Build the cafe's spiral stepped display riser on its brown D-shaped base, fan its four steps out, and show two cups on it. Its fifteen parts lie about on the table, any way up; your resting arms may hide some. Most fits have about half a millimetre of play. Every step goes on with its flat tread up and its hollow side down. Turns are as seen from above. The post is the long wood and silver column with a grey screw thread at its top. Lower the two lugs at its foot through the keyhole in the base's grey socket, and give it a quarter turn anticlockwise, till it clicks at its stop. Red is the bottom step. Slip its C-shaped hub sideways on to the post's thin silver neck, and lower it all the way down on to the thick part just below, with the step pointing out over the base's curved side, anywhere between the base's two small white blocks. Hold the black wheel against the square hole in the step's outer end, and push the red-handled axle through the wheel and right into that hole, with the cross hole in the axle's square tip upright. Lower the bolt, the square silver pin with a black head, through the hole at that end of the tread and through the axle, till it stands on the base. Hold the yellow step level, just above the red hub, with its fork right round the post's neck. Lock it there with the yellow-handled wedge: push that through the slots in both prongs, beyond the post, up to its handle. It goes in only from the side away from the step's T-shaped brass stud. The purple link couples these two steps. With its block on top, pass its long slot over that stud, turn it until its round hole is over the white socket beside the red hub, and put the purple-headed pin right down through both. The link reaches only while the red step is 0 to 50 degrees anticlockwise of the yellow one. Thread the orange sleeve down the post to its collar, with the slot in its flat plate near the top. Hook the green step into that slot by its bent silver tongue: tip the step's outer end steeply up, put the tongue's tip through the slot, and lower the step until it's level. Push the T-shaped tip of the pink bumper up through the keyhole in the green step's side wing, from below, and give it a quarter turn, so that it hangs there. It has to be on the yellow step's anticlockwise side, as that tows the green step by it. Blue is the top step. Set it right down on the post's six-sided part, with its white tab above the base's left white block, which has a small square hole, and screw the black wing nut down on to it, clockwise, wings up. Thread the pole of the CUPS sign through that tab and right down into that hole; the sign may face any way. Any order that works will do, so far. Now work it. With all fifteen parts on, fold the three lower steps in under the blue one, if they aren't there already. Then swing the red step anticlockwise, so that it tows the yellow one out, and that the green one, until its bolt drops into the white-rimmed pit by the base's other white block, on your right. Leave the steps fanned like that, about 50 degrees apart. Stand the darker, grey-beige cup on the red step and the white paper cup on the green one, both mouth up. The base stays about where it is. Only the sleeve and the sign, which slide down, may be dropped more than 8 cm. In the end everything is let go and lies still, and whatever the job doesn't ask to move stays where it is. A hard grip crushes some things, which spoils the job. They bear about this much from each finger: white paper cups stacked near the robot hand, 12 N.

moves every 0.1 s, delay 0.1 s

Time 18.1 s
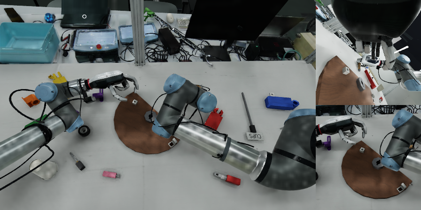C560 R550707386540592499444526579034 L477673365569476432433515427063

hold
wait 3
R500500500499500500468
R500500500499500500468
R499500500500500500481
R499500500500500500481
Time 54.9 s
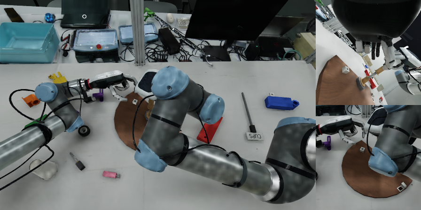C560 R503661354500600500430500571021 L477673365569476432433515427061

R501499501500491500490
R500499501500492500490
R501499501500492500490
R500499501500492500490
R501499501500492500490
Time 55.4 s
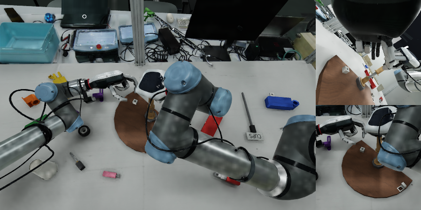C560 R503661354500600500421500561021 L477673365569476432433515427061

R501499501500492500490
R501499501500491500490
R500499501500491500490
R501499501500494500490
hold
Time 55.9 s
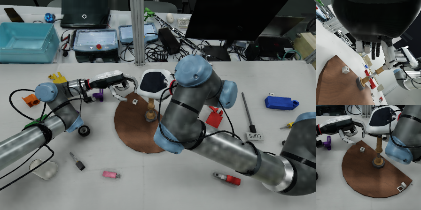C560 R503661354500600500413500550021 L477673365569476432433515427061

hold
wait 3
R500500501501499500490
R499500502501497500490
R498501502501496500490
R499501501500495500490
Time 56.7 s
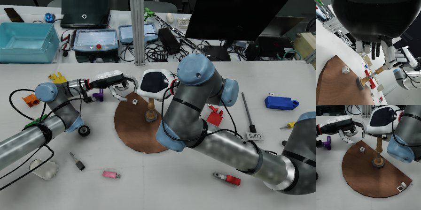C560 R503661354500600500412500547021 L477673365569476432433515427061

R499501501500494500490
R500501500500493500490
R500501500500493500490
R500501500500494500490
R500501500499494500490
